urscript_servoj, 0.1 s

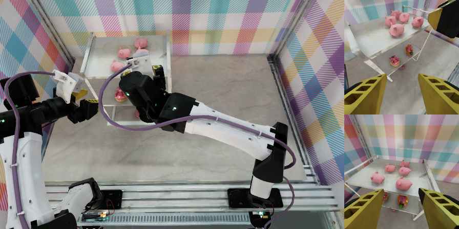R joints 67 105 107 -25 52 15, 317 94 382, 95 21 -24, 23 -97 4, 67. L joints 17 58 74 -63 46 37, 258 260 332, 67 -54 -51, -62 -78 1, 58. Camera -107 1 854, 50 1 -87, -1 -100 -1
servoj([1.1777, 1.8253, 1.8739, -0.4330, 0.9090, 0.2621]) # right
rq_move(72) # right
servoj([0.2992, 1.0074, 1.2917, -1.0929, 0.7998, 0.6422]) # left
rq_move(96) # left

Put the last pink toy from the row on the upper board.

servoj([1.1863, 1.7986, 1.8961, -0.4581, 0.9231, 0.2742]) # right
rq_move(70) # right
rq_move(94) # left
